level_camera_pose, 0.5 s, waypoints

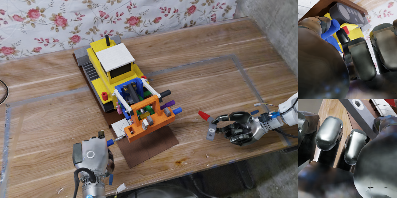R 221 776 422, -94 6 34, 6 -94 34, 10, tips 54 -144 238, 54 -164 238, 48 -134 149, 70 -130 139, 78 -143 115. L -134 718 317, -1 80 60, -48 -53 70, 13, tips -22 145 235, -23 166 235, -7 147 143, 14 148 139, 24 161 123. Camera 893, 0 83 56, 100 0 0
R555694355406506534506406534010t500500500i500500500m500500500r500500500l500500500 L466680329499580560452447570013t500500500i500500500m500500500r500500500l500500500

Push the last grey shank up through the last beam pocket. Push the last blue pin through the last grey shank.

R539695345421504562543432559000 L466679329498580560452447570000
